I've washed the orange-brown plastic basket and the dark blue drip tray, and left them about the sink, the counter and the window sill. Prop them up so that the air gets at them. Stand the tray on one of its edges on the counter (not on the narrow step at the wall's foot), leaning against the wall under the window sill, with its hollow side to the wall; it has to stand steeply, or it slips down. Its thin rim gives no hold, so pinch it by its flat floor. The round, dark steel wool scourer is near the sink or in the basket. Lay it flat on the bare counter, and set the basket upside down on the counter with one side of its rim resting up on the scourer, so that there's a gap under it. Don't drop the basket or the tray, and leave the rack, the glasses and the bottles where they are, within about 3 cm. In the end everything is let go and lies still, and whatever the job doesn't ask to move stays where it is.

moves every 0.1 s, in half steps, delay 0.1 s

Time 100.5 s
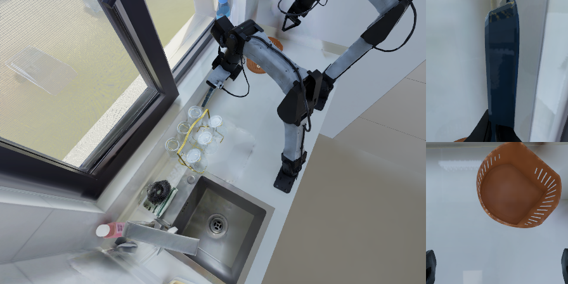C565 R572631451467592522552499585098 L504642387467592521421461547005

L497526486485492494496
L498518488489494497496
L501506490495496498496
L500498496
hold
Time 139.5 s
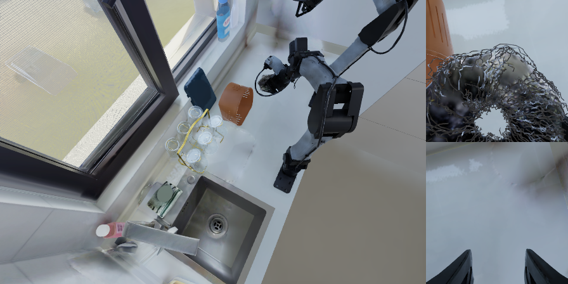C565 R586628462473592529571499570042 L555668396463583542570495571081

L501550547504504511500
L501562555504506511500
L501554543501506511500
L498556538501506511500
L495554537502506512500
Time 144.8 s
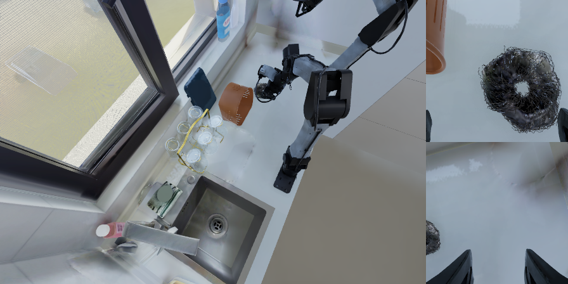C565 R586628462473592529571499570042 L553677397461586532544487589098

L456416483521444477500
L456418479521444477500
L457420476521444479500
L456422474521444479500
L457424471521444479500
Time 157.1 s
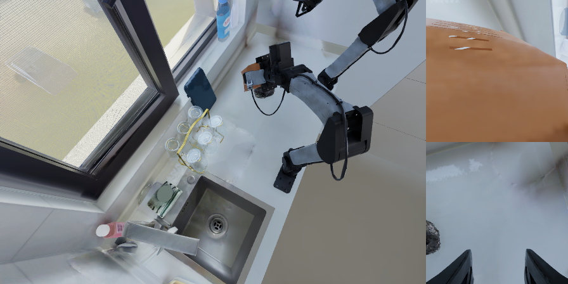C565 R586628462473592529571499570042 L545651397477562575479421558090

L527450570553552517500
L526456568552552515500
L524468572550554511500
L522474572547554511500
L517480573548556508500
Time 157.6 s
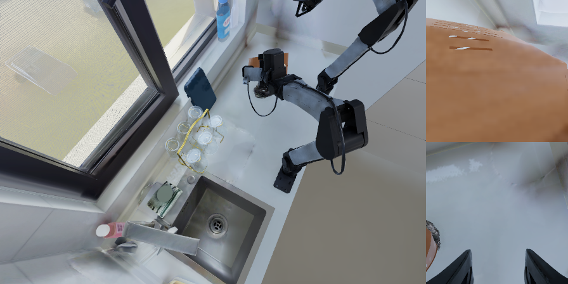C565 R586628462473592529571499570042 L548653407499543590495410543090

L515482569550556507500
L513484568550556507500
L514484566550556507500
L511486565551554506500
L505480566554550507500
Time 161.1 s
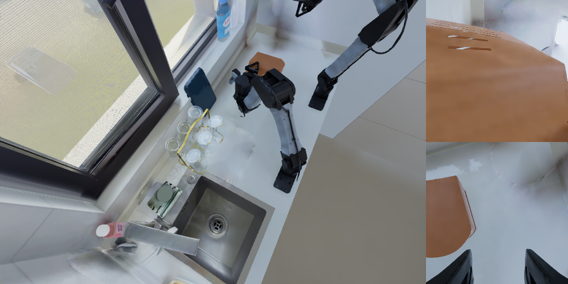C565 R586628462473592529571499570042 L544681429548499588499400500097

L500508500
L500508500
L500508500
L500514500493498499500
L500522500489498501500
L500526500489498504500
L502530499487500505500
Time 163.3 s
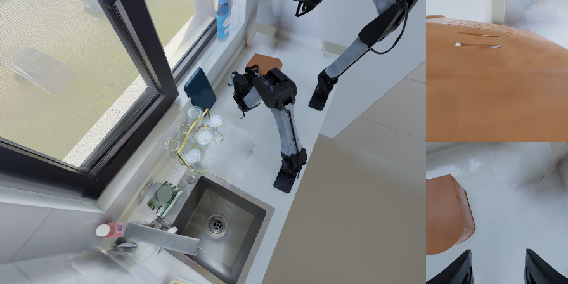C565 R586628462473592529571499570042 L543688428546511588503401511098

L500494500
L500494500
L501494502
L500494500
L498494492
L495494482501504502500
L492494473
L487494464
L480494456
L478494453
L479490450499504498500
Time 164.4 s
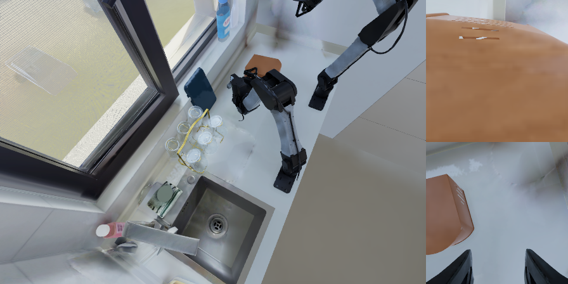C565 R586628462473592529571499570042 L540688422546511588504401511098

L478488448
L481474449
L480460452501504497500
L484442459
L488430466503506501500
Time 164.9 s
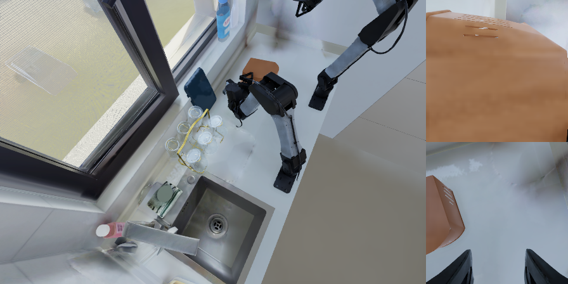C565 R586628462473592529571499570042 L535685414545512589502401513098

L494430473503506501500
L496434477503506501500
L502458483502506499500
L503478489501506497500
L505490493501506497500
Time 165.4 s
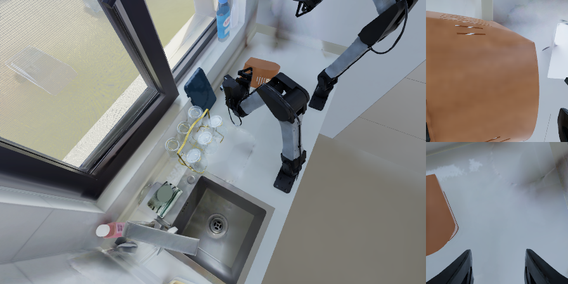C565 R586628462473592529571499570042 L533674410545511589503401511098

L503492494
L504490495
L503490496
L503490496
L501490497
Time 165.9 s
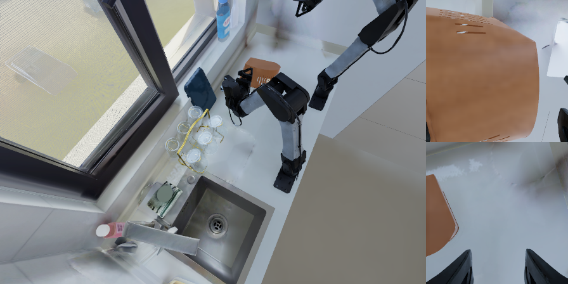C565 R586628462473592529571499570042 L533674409547511588502401511098

L500492500
L498492501
L498494501
L498494501
L497494502
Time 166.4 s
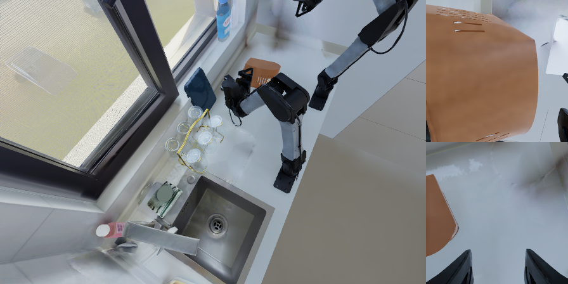C565 R586628462473592529571499570042 L534673409547511587502401511098

L497496502
L497498502
hold
hold
hold
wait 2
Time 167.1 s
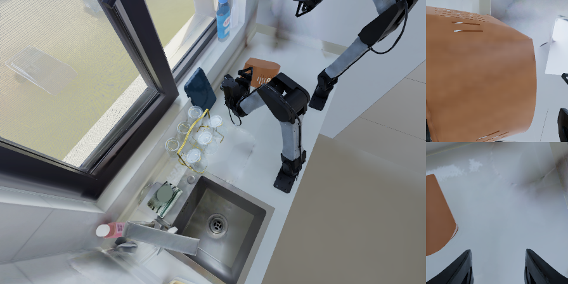C565 R586628462473592529571499570042 L533673409547510588503401510098

hold
L499504498
L498508497501500502500
L499516494
L498522492
L500530491501502502492
L500540488500502500492
L503550489499502498488
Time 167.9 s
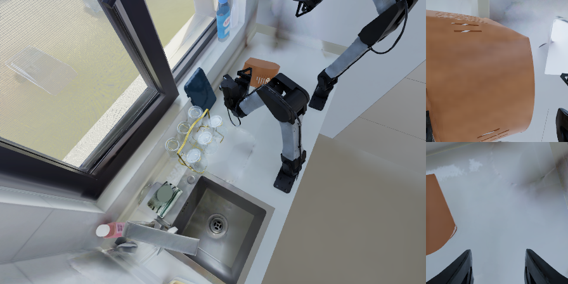C565 R586628462473592529571499570042 L532672409546510588505400508093

L505560488496502497492
L507564487494500497489
L509560488494500497493
L509552491495500496500
L509552491495500496500
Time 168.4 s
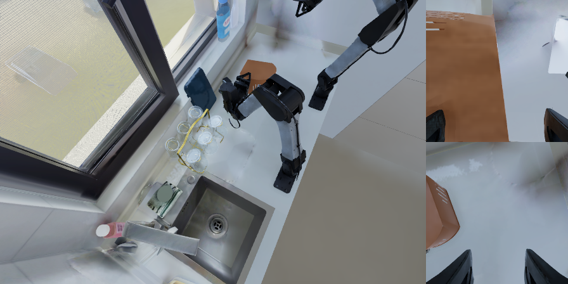C565 R586628462473592529571499570042 L531677408546509588505400508077

L507552492494500494500
L509550491493500495500
L509550491492500493500
L509548491492502493500
L509548491492502493500
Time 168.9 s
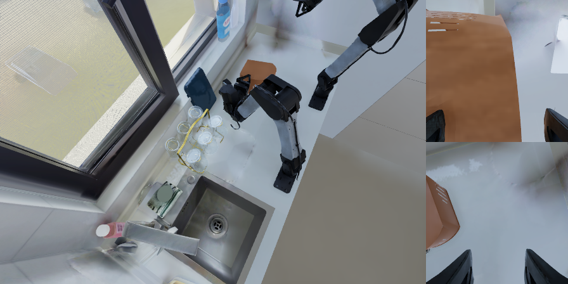C565 R586628462473592529571499570042 L531680408546509588506400507077

L509544491494500494500
L509538491494500494500
L509536491494500494500
L509536491492500493500
L509536491492500493500
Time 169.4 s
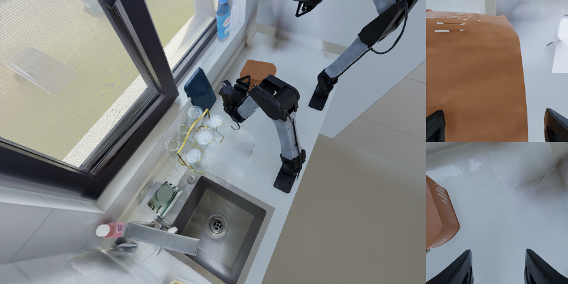C565 R586628462473592529571499570042 L531681408546509588506400507077

L510532492492500493500
L506520494495500496500
L503508498
hold
hold
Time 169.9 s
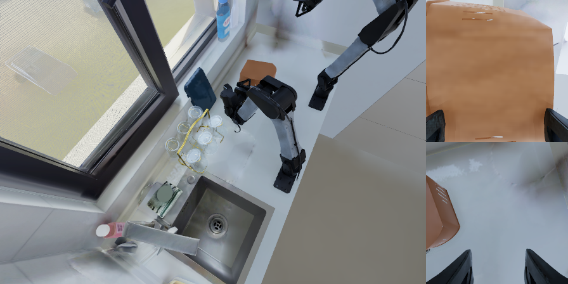C565 R586628462473592529571499570042 L532685406547511588503401511077

hold
L502494495499502498500
L500490488496502497500
L503472480495502496500
L504450475495500496500
L511414474497500502500
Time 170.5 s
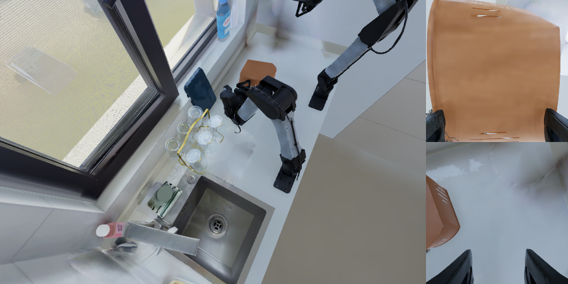C565 R586628462473592529571499570042 L532686405547512588500401514077

L518390474497502506500
L524380473493502508500
L530384472490502508500
L526400477488500507500
L523412480486500508500
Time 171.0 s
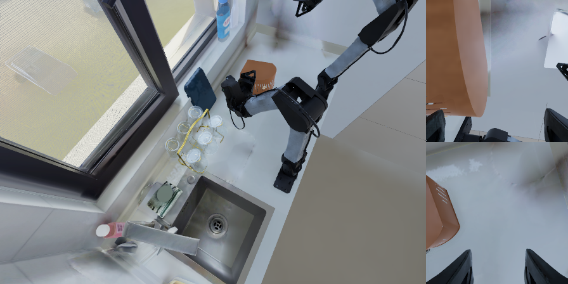C565 R586628462473592529571499570042 L536662400547515587506401514077

L515448485487498505500
L510476490489498501500
L508494493491498500500
L505494497
L504488500
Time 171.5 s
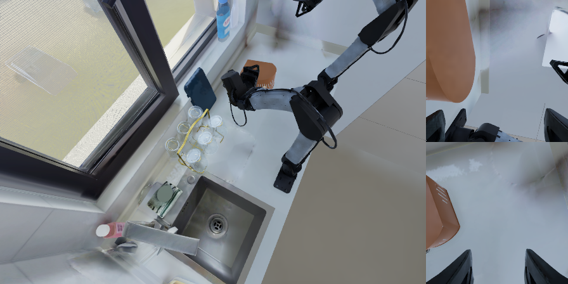C565 R586628462473592529571499570042 L537657398546520586506402520077

L503484501
L503480501503500505500
L504480503506502506500
L504484503505502504500
L501492502
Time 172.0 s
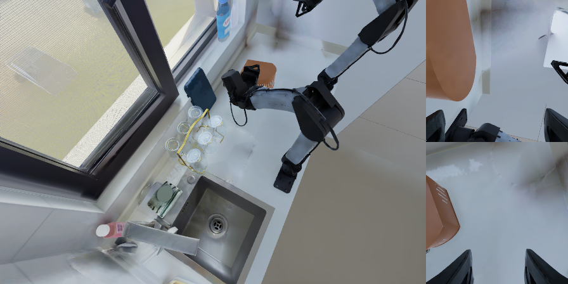C565 R586628462473592529571499570042 L537655397546521586508402520077

hold
hold
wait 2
L503514473491498505500
L506526444483498510500
L507534430476496511500
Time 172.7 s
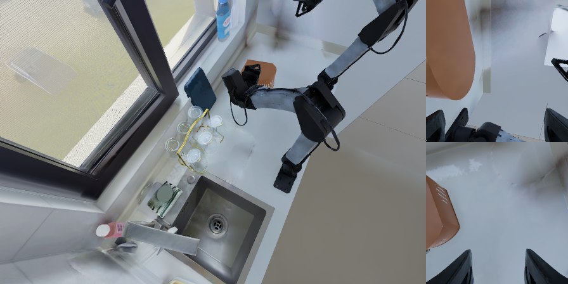C565 R586628462473592529571499570042 L538655396546523586510403521077

L501534415476494514500
L497536408475492516500
L497534399473492517500
L502530421477496513500
L501530419477496513478
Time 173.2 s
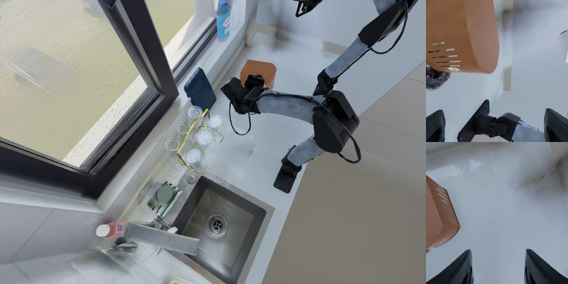C565 R586628462473592529571499570042 L537656380537538585521408532077

L496528415478496514478
L487522402478494519488
L492516420483496514500
L492518420483500514483
L490522416481500515484
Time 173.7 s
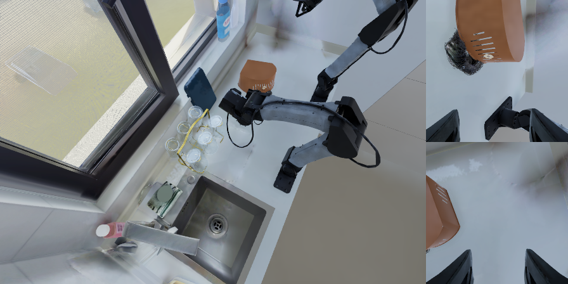C565 R586628462473592529571499570042 L534658365529550582531414541047

L482522405480496518492
L490518423483498514500
L491518425483500511500
L482520423483500511500
L475522413482498512500
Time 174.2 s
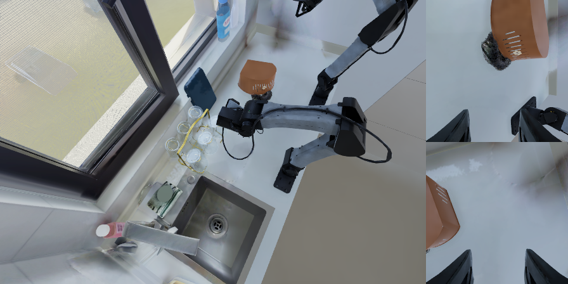C565 R586628462473592529571499570042 L528659352519559579539422549039

L481522428484500509500
L485526431485502506500
L481528428484500504500
L472530417484496504500
L479526434486500503500
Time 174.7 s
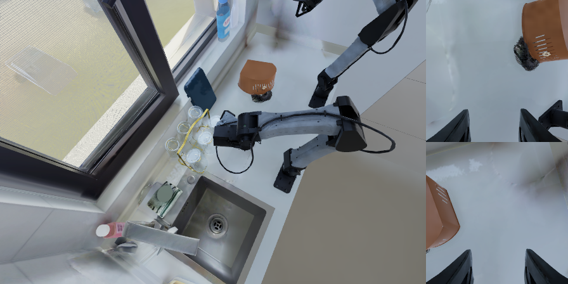C565 R586628462473592529571499570042 L520660337507567574546432557039

L482526435488500502500
L478526432488500502500
L486522446490498499500
L482524443490498499500
L481524437489498501500
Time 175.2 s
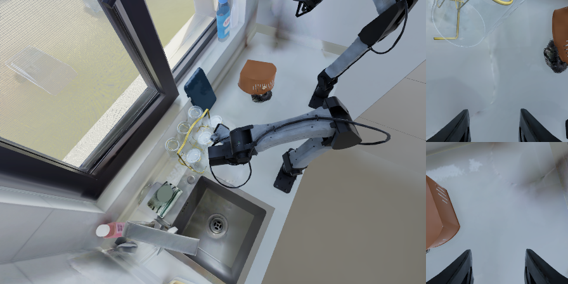C565 R586628462473592529571499570042 L513663324498573568550442564039

L486522450492498498500
L482524443490496499500
L476526440491498500500
L465528428489496504500
L471528436491496500500
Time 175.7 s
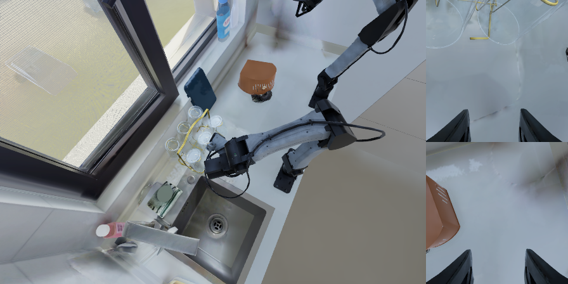C565 R586628462473592529571499570042 L506665312491577563552449569039

L471528439490496503500
L467530436490496503500
L476526449493496499500
L472528445491496500500
L469530440490496503500
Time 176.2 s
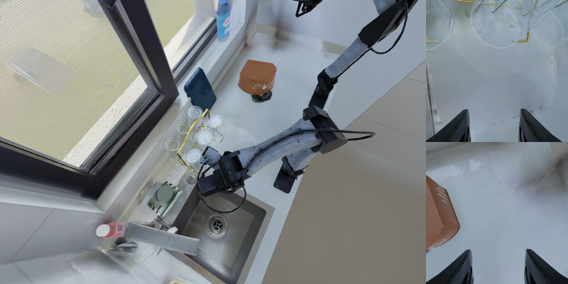C565 R586628462473592529571499570042 L500667301485581557553458573039

L477526451494496501500
L472532445494494501500
L465534444491494500500
L452538430490492503500
L463534441492494502500
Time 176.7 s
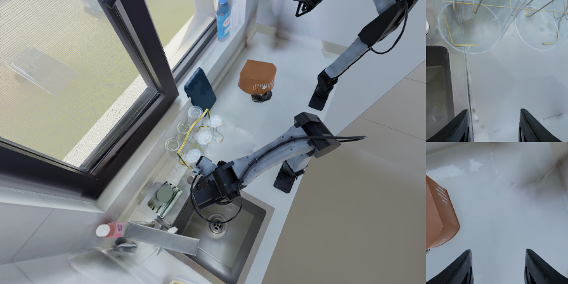C565 R586628462473592529571499570042 L491670290477583551553467578039

L460538444492494502500
L454538446490494503500
L443544438489492504500
L455542447491492500500
L451544449489492501500
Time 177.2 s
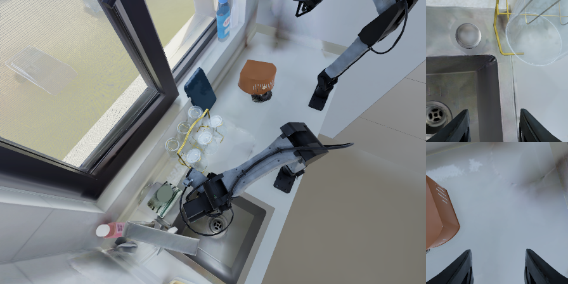C565 R586628462473592529571499570042 L481674280471585544553477581039

L444546453489492501500
L433550450489492504500
L448548460492492502500
L446550464491492500500
L442548470491490500500
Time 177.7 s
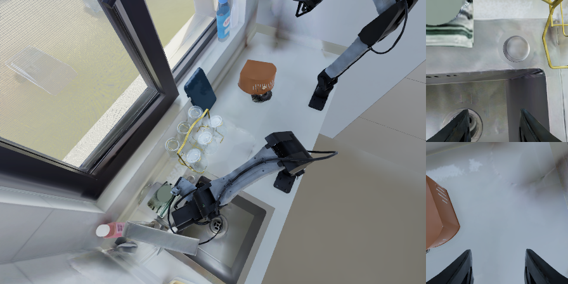C565 R586628462473592529571499570042 L470679272465586536554487583039

L436548471491490500500
L445550480493492499500
L461544487496492497500
L471542489496492497500
L475538491498492497500
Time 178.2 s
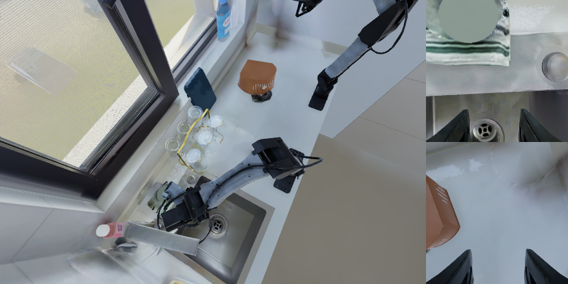C565 R586628462473592529571499570042 L460682269460587530553495585039

L476538493498494497500
L479538496500494496500
L483538498501494493500
L486538499501494493500
L485538497502494495500
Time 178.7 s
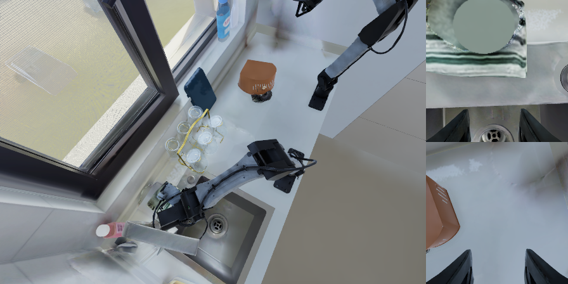C565 R586628462473592529571499570042 L455683267458587526552499585039

L487538498502494495500
L492536498502494492500
L497534499502494492500
L501532502504494491500
L504534503504494491500
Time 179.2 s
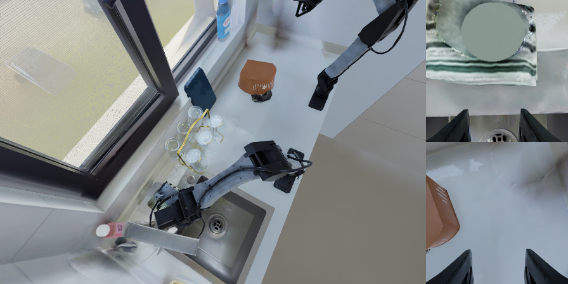C565 R586628462473592529571499570042 L453684267457587525552501585039

L506534503504494491500
L506534503504494491500
L506530503505496493500
L506522503503498494500
L505514502
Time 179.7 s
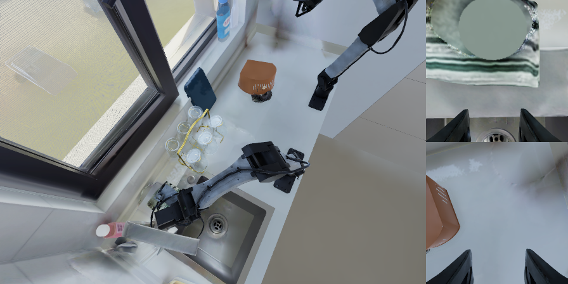C565 R586628462473592529571499570042 L453688267459588525550499586039

L504506503
L504504503
L504502503
L504502503
L504502503
L504502503
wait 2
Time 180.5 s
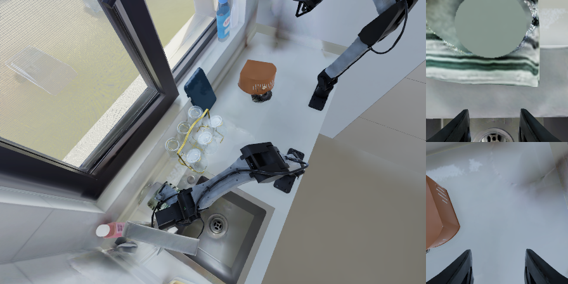C565 R586628462473592529571499570042 L453688267459588526550498587039

hold
L506510499497498490500
L512518498492498482500
L506524499488498475500
L500524500485498474500
L491518500486498478500
L489516501488498482500
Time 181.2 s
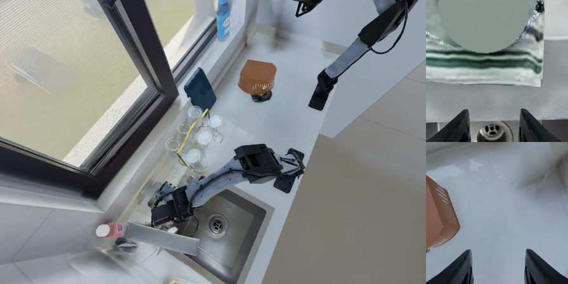C565 R586628462473592529571499570042 L453693269471593520550497586039

L487514498490496487500
L485512497493496492500
L486506499495496496500
L484502500
L480498502
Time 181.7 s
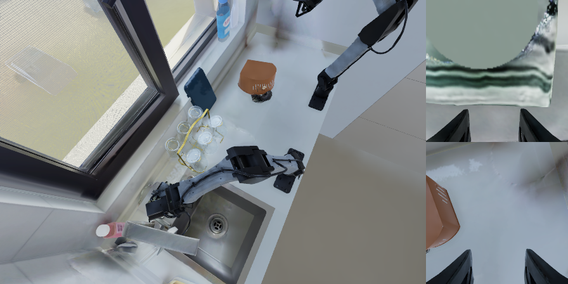C565 R586628462473592529571499570042 L451696270476596517550497586039

L479498503
L477498504
L479498503
L483498503
L485498502
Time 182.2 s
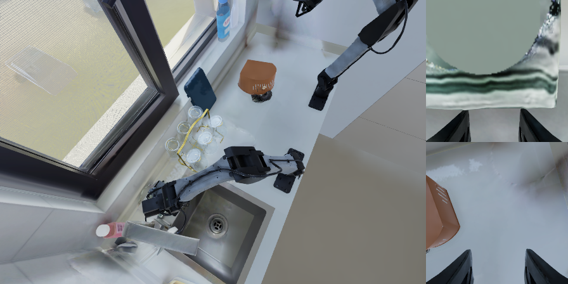C565 R586628462473592529571499570042 L447696271476596516550498587039

L485498502
L484498500
L487498501500500500500
L491498500
L495498498
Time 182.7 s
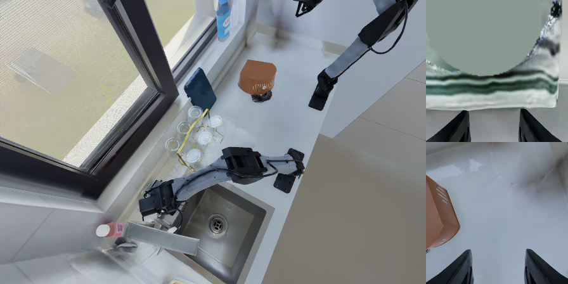C565 R586628462473592529571499570042 L445696271476596516550498587039

L495498498
L495496498
L495498498
L495498498
hold
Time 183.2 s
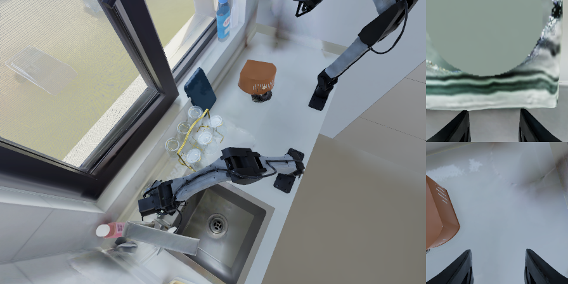C565 R586628462473592529571499570042 L444696271476596516550498587039

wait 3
L506492499
L514486497
L525470495502500499500
L537452496
L552424494504500503523
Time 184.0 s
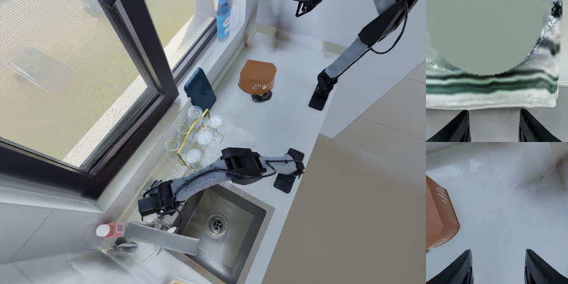C565 R586628462473592529571499570042 L445696272477596516550497587039

L557396496504502507523
L562368496507502517538
L562354493509502525526
L571358500513502527525
L573366503514502529512
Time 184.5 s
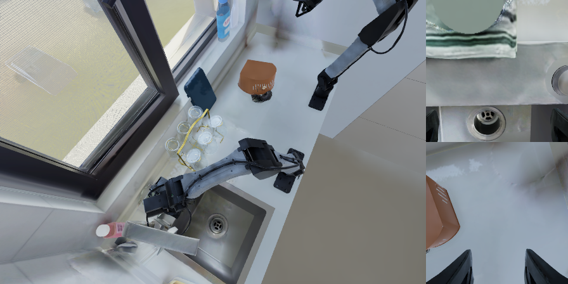C565 R586628462473592529571499570042 L455680271473595518549497587089

L564386508515504526506
L558402509514504524500
L537434509511504519500
L524462510509504511500
L512478509505504509500
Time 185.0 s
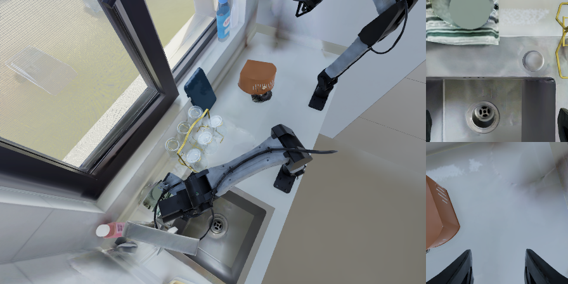C565 R586628462473592529571499570042 L466662271462589524549498587098

L508484507504504507500
L509484504504504507500
L507482505502504508500
L507482501502502508500
L504482500499502507500
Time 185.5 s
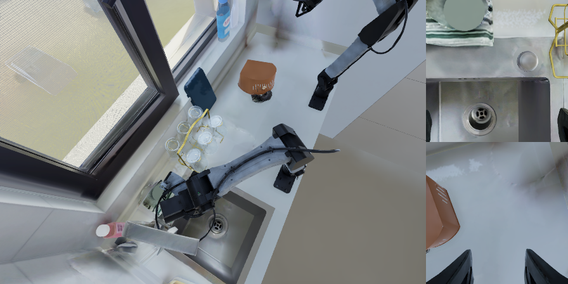C565 R586628462473592529571499570042 L467662272461589526550496586098

L501488497
hold
hold
L499504498
hold
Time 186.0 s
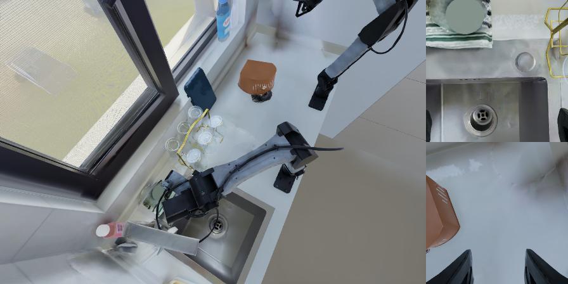C565 R586628462473592529571499570042 L467660272460588526551498586098

hold
hold
hold
hold
hold
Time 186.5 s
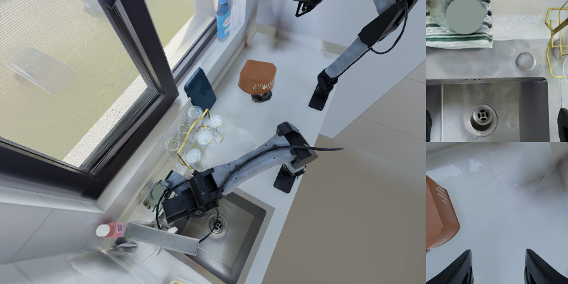C565 R586628462473592529571499570042 L467660272459588526551498586098

hold
hold
hold
hold
hold
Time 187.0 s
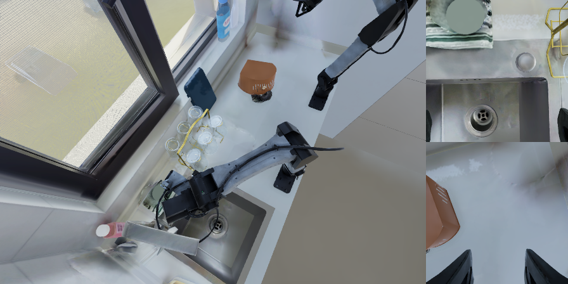C565 R586628462473592529571499570042 L467660272459588526551498586098

done
